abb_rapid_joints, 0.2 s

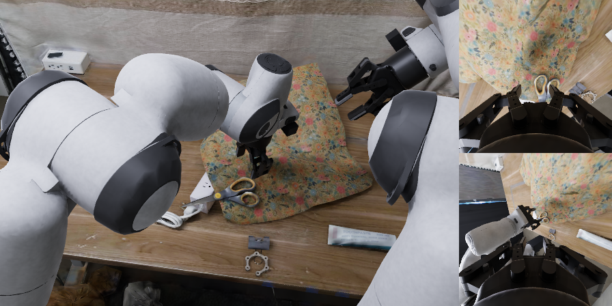R joints -23 16 6 -98 37 84 -69, 547 -255 335, -21 72 -66, -7 -69 -72, 40. L joints -55 27 26 -111 -4 135 -21, 542 -50 124, 6 13 -99, -80 -59 -13, 64. Camera -157 -96 953, 66 9 -75, 13 -99 0
T_ROB_R: MoveAbsJ [-23.4,15.9,6.2,-97.7,37.5,83.7,-69.1], vmax, fine, tool0;
T_ROB_R: g_MoveTo 39.8;
T_ROB_L: MoveAbsJ [-55.5,26.7,25.7,-111.1,-3.9,134.6,-21.0], vmax, fine, tool0;
T_ROB_L: g_MoveTo 64.0;

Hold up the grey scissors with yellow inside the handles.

T_ROB_R: MoveAbsJ [-22.9,17.7,6.5,-95.1,38.0,81.9,-65.1], vmax, fine, tool0;
T_ROB_L: MoveAbsJ [-56.0,27.8,26.4,-111.4,-2.9,134.1,-23.0], vmax, fine, tool0;
T_ROB_L: g_MoveTo 64.3;
